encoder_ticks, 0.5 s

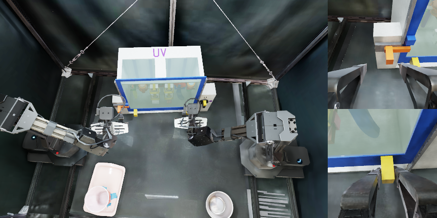R joints -4 19 31 108 -60 -47, 195 -109 66, 82 7 -57, 9 -100 0, 16. L joints -12 -7 45 53 80 -130, 121 234 151, 82 6 -57, 7 -100 -1, 49. Camera -192 -4 1000, 39 2 -92, 6 -100 1
2007,2262,2406,3281,1369,1513,16,1911,1971,2561,2646,2955,573,49

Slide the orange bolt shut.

2012,2301,2412,3251,1377,1565,0,1911,1970,2565,2646,2953,570,50
